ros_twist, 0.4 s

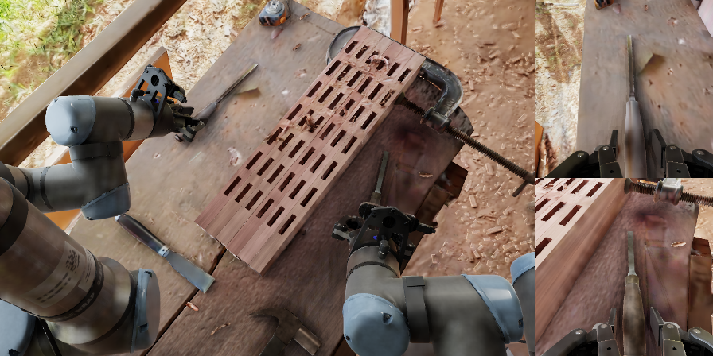R 259 -133 32, 63 -11 -77, -18 -98 0, 42. L 449 256 28, 50 -34 -80, -56 -83 0, 42. Camera 68 -1 751, 33 10 -94, 13 -99 -6

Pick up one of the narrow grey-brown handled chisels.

right_twist: {linear: {x: 0.000, y: 0.001, z: -0.010}, angular: {x: 0.00, y: 0.00, z: 0.00}}
right_gripper: {position: 0.041}
left_twist: {linear: {x: 0.000, y: 0.000, z: -0.009}, angular: {x: 0.00, y: 0.00, z: 0.00}}
left_gripper: {position: 0.042}
